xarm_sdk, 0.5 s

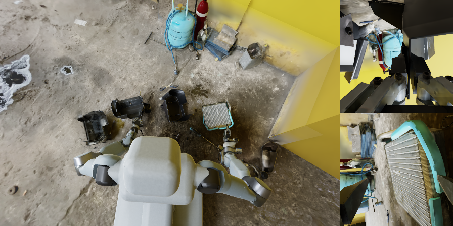R 386 -493 125, 92 -5 -38, -39 -11 -92, 90. L 463 210 119, 94 -24 -25, 27 96 8, 6. Camera 12 -43 1502, 32 1 -95, 6 -100 1
right.set_servo_cartesian([386.3, -492.6, 125.2, -112.6, -6.7, -90.3])
right.set_gripper_position(754)
left.set_servo_cartesian([462.7, 210.3, 118.9, 163.1, 74.6, 148.0])
left.set_gripper_position(46)

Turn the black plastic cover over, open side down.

right.set_servo_cartesian([386.5, -492.5, 125.0, -112.6, -6.7, -90.4])
right.set_gripper_position(758)
left.set_servo_cartesian([463.1, 210.3, 125.3, 163.6, 75.2, 148.7])
left.set_gripper_position(0)
